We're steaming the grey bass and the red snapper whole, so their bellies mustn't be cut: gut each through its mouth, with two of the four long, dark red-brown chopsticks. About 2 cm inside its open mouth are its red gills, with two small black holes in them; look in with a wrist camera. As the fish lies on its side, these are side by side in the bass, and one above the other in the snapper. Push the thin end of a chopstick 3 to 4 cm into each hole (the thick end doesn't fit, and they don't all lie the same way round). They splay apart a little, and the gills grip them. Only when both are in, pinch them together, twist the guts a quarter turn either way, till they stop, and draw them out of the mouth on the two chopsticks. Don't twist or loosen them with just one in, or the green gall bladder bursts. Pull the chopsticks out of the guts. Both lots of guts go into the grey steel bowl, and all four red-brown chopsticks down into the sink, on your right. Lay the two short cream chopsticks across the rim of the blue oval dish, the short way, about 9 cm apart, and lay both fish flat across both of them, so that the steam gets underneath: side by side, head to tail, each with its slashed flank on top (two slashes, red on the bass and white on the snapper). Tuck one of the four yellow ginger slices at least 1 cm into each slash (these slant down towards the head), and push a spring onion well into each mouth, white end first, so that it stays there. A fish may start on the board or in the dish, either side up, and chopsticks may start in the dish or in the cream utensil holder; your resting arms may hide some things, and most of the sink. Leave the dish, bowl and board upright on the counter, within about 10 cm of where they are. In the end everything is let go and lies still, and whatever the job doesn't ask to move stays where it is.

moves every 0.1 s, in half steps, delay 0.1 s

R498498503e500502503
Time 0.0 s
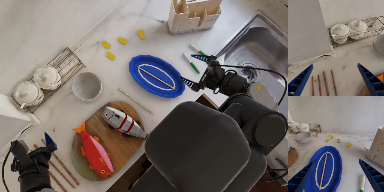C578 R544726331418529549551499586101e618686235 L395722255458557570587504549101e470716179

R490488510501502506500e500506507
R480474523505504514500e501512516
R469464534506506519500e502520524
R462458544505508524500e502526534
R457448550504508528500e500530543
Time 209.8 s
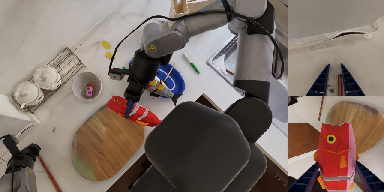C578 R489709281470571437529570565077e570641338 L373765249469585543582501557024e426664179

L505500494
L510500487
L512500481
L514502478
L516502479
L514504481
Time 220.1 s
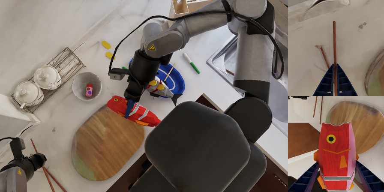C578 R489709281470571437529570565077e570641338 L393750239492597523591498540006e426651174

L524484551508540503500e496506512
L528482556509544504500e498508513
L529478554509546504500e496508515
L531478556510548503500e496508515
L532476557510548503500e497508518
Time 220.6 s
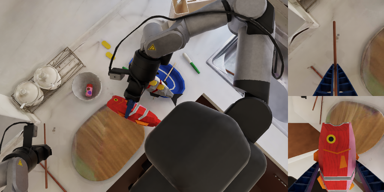C578 R489709281470571437529570565077e570641338 L400745252501595532600499499006e425653177

L532472557512548507500e497508518
L532470557514550508500e496508515
L538470556515550506500e498508516
L536470555517550508500e497508518
L536466552516550509500e497508518
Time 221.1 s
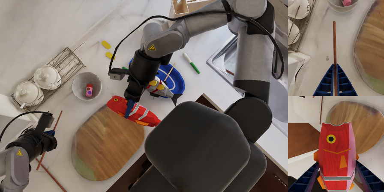C578 R489709281470571437529570565077e570641338 L409738266512590541588509453006e425655182

L539466552517550510500e497508518
L538462553520550510500e498508516
L540462547520548510500e498508516
L538462546522546511500e498506516
L539462544522546511500e498506516
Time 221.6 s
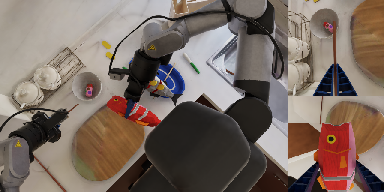C578 R489709281470571437529570565077e570641338 L419728279524585548556528422006e424657186

L540460543522546511500e500508517
L538460539522542511500e500508517
L536462535522540511500e499506514
L536462532522540511500e499506514
L533462530523536510500e500506513
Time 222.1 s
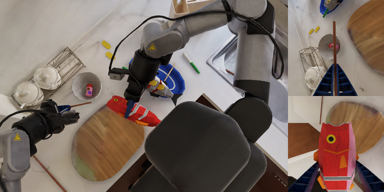C578 R489709281470571437529570565077e570641338 L430719288536578551517549414006e424659190

L530464527523532510500e500504510
L528468523520530510500e500504510
L529470522518530509500e500504513
L526470519518526509500e500504510
L520474517517520508500e500504507
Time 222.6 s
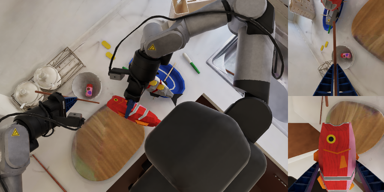C578 R489709281470571437529570565077e570641338 L437710294544572554489564424005e424660193

L519478512515518506500e501504506
L517484508511516506500e501504506
L512488507508512503500e501502506
L510490507506510502500e501502506
L502494504503504502500e500500503
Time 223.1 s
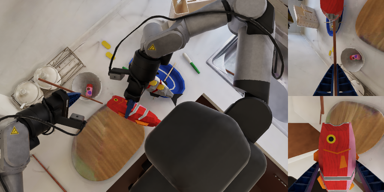C578 R489709281470571437529570565077e570641338 L441706297548568555476570433005e424660194

L500496503e501500498
hold
hold
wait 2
L504510505
L509522512
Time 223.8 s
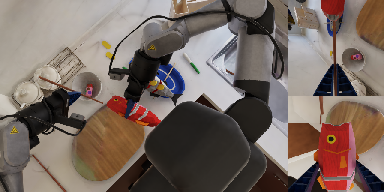C578 R489709281470571437529570565077e570641338 L442706298548568555475571434005e424661195

L516530512501502498500
L517530510
L517520500
L520510493
L517506490
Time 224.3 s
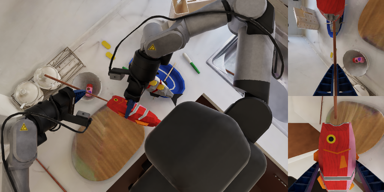C578 R489709281470571437529570565077e570641338 L446710300549567556475572435005e424663196

L510508493
L508506493
L509506492
L510506493
L510506493
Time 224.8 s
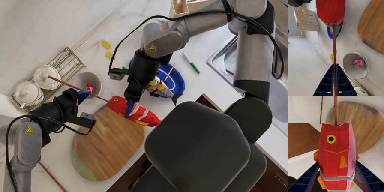C578 R489709281470571437529570565077e570641338 L449710299549567556475572435005e424663194

L510504493
L508506493
L504506495
L500506497
L500504497
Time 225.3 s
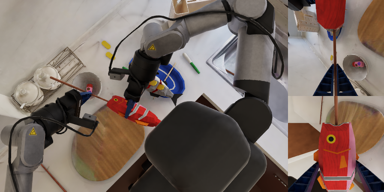C578 R489709281470571437529570565077e570641338 L450710298549567556475572435005e424663193

L500504497
L500504497
L500504497
L500504497
L500504497
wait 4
L503500500
L507500498
L508500496
L507500498
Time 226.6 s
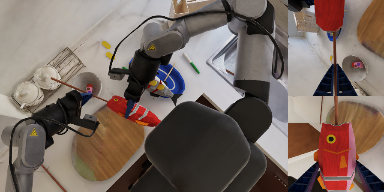C578 R489709281470571437529570565077e570641338 L451710297549568555475572435005e424663193

L508500496
L510500497
L507500498
L507500498
L508500496
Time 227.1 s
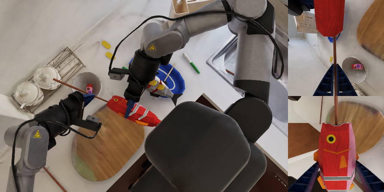C578 R489709281470571437529570565077e570641338 L454710296549568555475572435005e424662191

L510500497
L506500499
L507500498
L508500496
L508500496
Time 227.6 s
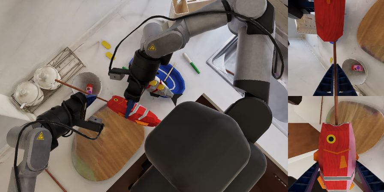C578 R489709281470571437529570565077e570641338 L456710295549568555475572435005e424662190

L504500498
L507500498
L510500497
L511500496
L507500498
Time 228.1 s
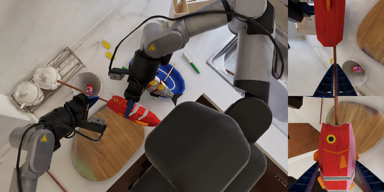C578 R489709281470571437529570565077e570641338 L457710295549568555475572435005e424662190

L508500496
L510498497
L511500496
L507500498
hold
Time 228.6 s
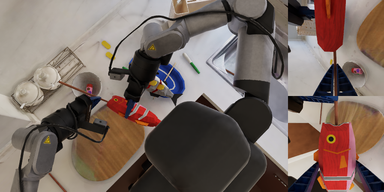C578 R489709281470571437529570565077e570641338 L459710294549568555475572435005e424661189

hold
hold
hold
L502500501500500500517
L500500500500500500517
L500498500500500500511
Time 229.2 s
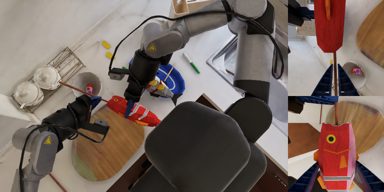C578 R489709281470571437529570565077e570641338 L460710293549568555475571435020e424661188

hold
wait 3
L494486491
L488474479
L485468474
L485470474
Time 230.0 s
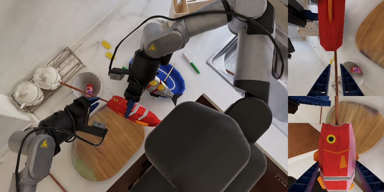C578 R489709281470571437529570565077e570641338 L458706290549568555475571434021e424659186

L491484486
L497496498
hold
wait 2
L498500499e501500498
L496504499498496499500e500500497
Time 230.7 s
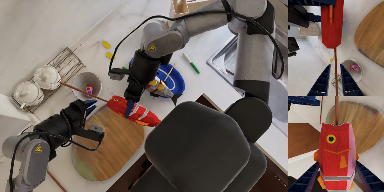C578 R489709281470571437529570565077e570641338 L457704288549568555475571435021e424657183

L490508497494490498500e501502496
L483512492491486496500e502504494
L479516492489482492500e502504491
L473520490486478492500e502504491
L467524488484474491500e503506490
